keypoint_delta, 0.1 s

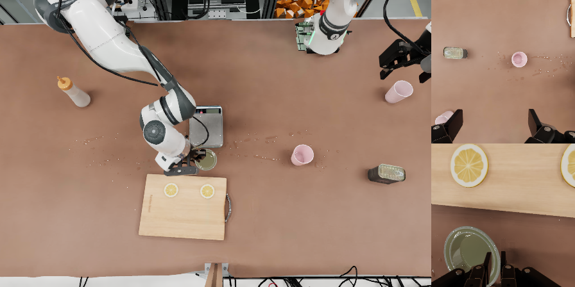R -100 1026 272, 26 97 0, -97 26 -2, 13. L 418 526 332, 0 100 -3, -99 0 13, 84. Camera 1063, -2 95 32, 100 2 0

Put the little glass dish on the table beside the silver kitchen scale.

R500501501488502501513496502
